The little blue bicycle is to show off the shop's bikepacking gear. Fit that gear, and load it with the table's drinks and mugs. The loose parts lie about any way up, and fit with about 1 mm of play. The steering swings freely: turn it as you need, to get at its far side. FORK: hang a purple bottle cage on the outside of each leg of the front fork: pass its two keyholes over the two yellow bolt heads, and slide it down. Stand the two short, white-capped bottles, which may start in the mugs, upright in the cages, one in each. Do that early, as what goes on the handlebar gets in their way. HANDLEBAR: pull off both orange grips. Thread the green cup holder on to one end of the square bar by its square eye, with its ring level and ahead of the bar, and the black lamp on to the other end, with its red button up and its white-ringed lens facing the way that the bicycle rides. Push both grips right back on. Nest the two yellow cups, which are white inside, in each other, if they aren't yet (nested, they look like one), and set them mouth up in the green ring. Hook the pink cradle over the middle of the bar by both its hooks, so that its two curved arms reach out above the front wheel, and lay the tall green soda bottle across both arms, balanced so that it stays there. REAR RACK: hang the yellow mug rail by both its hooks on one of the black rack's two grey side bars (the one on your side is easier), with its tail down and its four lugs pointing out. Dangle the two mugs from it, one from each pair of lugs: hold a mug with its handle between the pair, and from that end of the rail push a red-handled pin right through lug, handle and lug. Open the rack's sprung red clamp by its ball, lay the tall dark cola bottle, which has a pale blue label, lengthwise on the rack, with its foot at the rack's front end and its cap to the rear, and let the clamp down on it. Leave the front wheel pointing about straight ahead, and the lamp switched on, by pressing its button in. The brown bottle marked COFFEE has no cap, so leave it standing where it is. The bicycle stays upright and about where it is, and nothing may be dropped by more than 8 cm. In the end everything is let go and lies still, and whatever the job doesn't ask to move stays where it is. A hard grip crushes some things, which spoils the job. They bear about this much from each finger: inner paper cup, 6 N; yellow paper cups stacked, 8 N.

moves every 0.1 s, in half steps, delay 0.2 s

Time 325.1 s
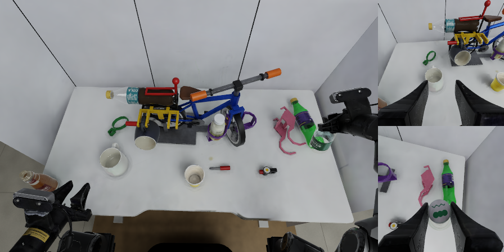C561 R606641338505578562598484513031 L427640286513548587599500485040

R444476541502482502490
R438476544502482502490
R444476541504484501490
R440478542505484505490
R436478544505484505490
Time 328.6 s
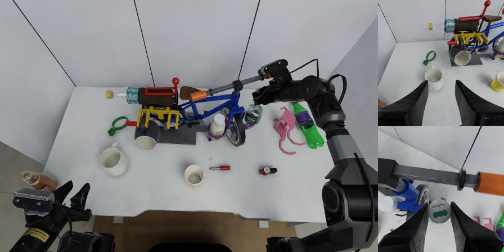C561 R558645364466575557588503548031 L427640286513548587599500485040

R500488500
R502494500
hold
hold
hold
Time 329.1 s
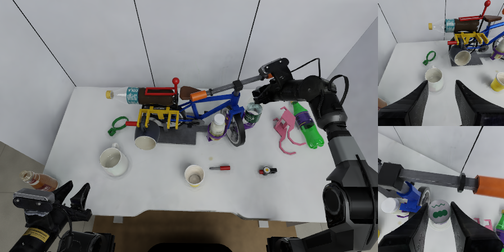C561 R558643364466574558588503548031 L427640286513548587599500485040

hold
R500500500501500504490
hold
R498500500499500506490
R502500500499500506490
R502500500499502506490
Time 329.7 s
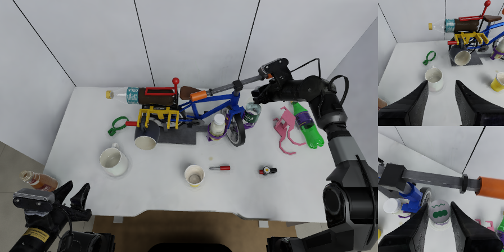C561 R557642364464573558587504549031 L427640286513548587599500485040

hold
hold
hold
hold
hold
hold
